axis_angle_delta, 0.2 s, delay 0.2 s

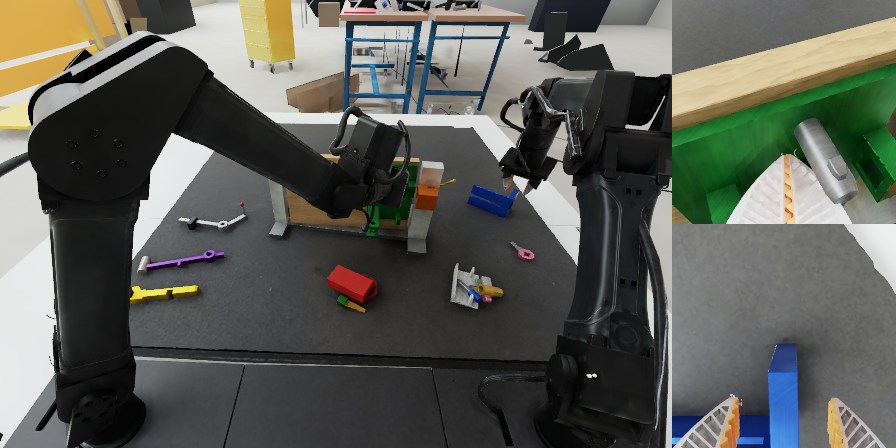R 511 -440 74, 19 -17 -97, -66 -75 1, 36. L 402 -99 163, 82 -40 -41, -44 -90 -1, 0. Camera -123 -2 487, 76 2 -65, 2 -100 0

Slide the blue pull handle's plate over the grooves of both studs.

right position: 0.1 -0.3 -1.7; rotation: 0.02 0.05 1.00 0.6; gripper: 3.6
left position: 0.1 -0.1 0.3; rotation: -0.20 -0.93 0.30 0.4
